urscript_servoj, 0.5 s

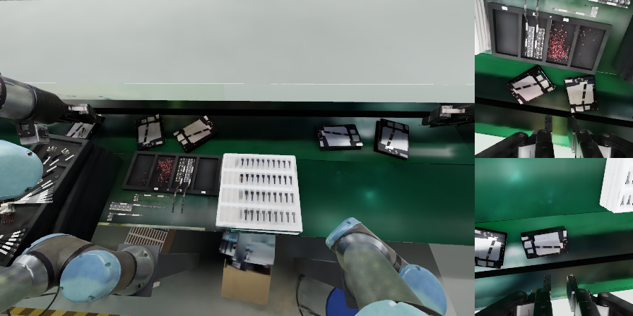R joints 45 -120 118 -107 -69 -34, 409 -498 484, 46 5 -88, 9 99 10, 21. L joints 76 -122 119 -115 -87 -20, 402 465 489, 44 -4 -90, -10 99 -10, 20. Camera 70 9 907, 45 5 -89, 4 -100 -3
servoj([0.7825, -2.0991, 2.0617, -1.8635, -1.2097, -0.5967]) # right
rq_move(193) # right
servoj([1.3307, -2.1214, 2.0841, -2.0009, -1.5151, -0.3425]) # left
rq_move(196) # left

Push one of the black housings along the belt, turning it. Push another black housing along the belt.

servoj([0.7896, -1.7723, 2.2304, -2.3025, -1.1680, -0.4279]) # right
rq_move(254) # right
servoj([1.4098, -1.8506, 2.2787, -2.4637, -1.5903, -0.4754]) # left
rq_move(254) # left
